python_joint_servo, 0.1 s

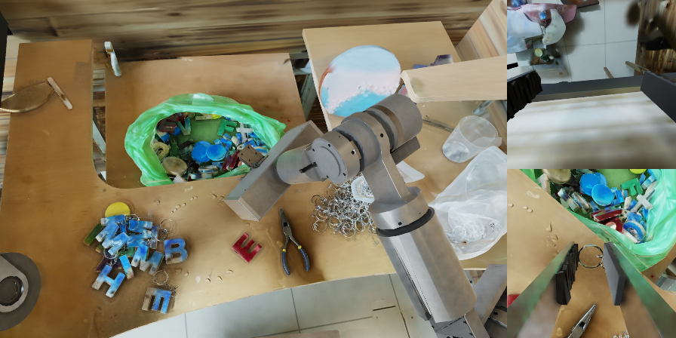R joints 129 -106 -99 -70 -13 91 -16, 471 -11 128, 35 20 -92, 70 -71 10, 24. L joints 37 95 -111 -102 49 143 -56, 414 536 229, 1 0 -100, 100 -1 1, 96. Camera 194 68 749, 42 -12 -90, -9 -99 10
right.servo_j([2.251, -1.850, -1.728, -1.215, -0.231, 1.585, -0.281])
right.gripper.move(0.024)
left.servo_j([0.647, 1.656, -1.930, -1.786, 0.847, 2.499, -0.974])
left.gripper.move(0.096)

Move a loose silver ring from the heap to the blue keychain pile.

right.servo_j([2.218, -1.835, -1.893, -1.171, -0.103, 1.383, -0.202])
right.gripper.move(0.019)
left.gripper.move(0.095)
